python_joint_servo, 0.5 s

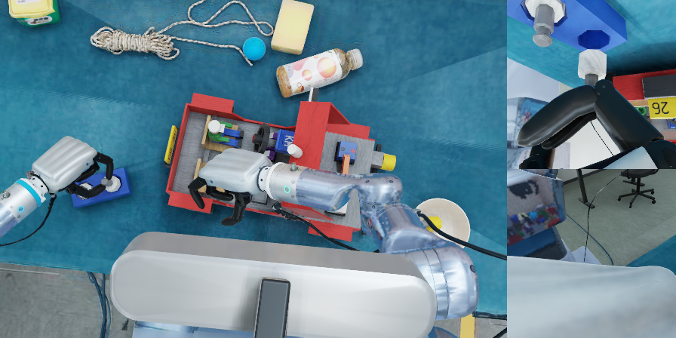R joints 118 -74 -36 -89 -86 52 74, 292 80 219, -83 38 -42, 48 86 -18, 40, tips -33 96 116, -52 127 135, -53 87 95, -55 85 65, -70 83 53. L joints 2 -88 -68 -69 24 -39 86, 337 307 89, -29 -70 -65, 92 -39 1, 13, tips 19 102 110, 43 109 134, 38 76 82, 48 74 63, 62 70 51. Camera 222 6 1112, 17 2 -99, 12 -99 0
right.servo_j([2.062, -1.289, -0.630, -1.562, -1.494, 0.900, 1.300])
right.gripper.move(0.040)
right.move_thumb(-0.033, 0.096, 0.116)
right.move_index(-0.052, 0.127, 0.135)
right.move_middle(-0.053, 0.087, 0.095)
right.move_ring(-0.055, 0.085, 0.065)
right.move_little(-0.070, 0.083, 0.053)
left.servo_j([0.029, -1.542, -1.182, -1.210, 0.418, -0.674, 1.505])
left.gripper.move(0.013)
left.move_thumb(0.019, 0.102, 0.110)
left.move_index(0.043, 0.109, 0.134)
left.move_middle(0.038, 0.076, 0.082)
left.move_ring(0.048, 0.074, 0.063)
left.move_little(0.062, 0.070, 0.051)

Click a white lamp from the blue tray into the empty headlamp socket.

right.gripper.move(0.047)
right.move_index(-0.052, 0.126, 0.135)
left.servo_j([0.265, -1.659, -1.232, -1.364, 0.397, -0.817, 1.675])
left.gripper.move(0.000)
